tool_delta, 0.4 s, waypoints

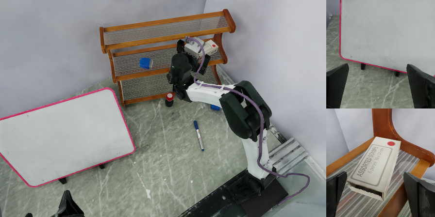R 155 589 532, 62 -3 78, 78 1 -62, 88. L -282 490 -37, -51 15 84, 85 -6 53, 88. Camera 767, 0 91 42, 100 0 0

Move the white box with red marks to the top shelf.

R505499505497500501500 L500500500
